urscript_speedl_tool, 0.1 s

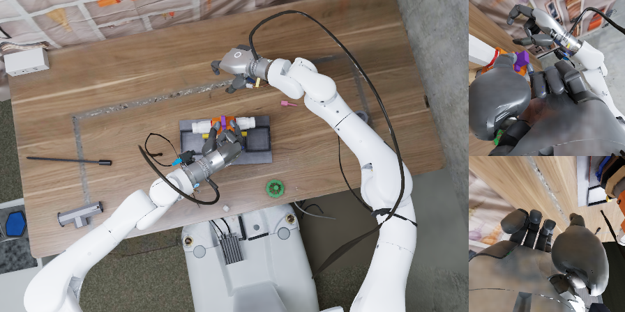R -28 1147 421, -21 98 -7, 50 4 -87, 49, tips -55 -130 241, -52 -191 240, -11 -127 172, 11 -127 167, 23 -134 139. L -27 1105 277, -5 14 99, 99 -12 7, 26, tips -71 146 219, -71 182 221, -32 148 127, -13 151 125, 2 166 111. Camera 1384, 0 99 16, 100 0 0

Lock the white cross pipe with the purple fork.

speedl(in_tool([0.000, 0.000, 0.000, 0.00, 0.00, 0.00]), a=5) # right
rq_move(122) # right
set_thumb([0.000, 0.000, 0.000]) # right
set_index([0.000, 0.000, 0.000]) # right
set_middle([0.000, 0.000, 0.000]) # right
set_ring([0.000, 0.000, 0.000]) # right
set_little([0.000, 0.000, 0.000]) # right
speedl(in_tool([0.140, -0.046, -0.042, 0.03, 0.02, -0.01]), a=5) # left
rq_move(177) # left
set_thumb([0.000, 0.000, 0.000]) # left
set_index([0.000, 0.000, 0.000]) # left
set_middle([0.000, 0.000, 0.000]) # left
set_ring([0.000, 0.000, 0.000]) # left
set_little([0.000, 0.000, 0.000]) # left
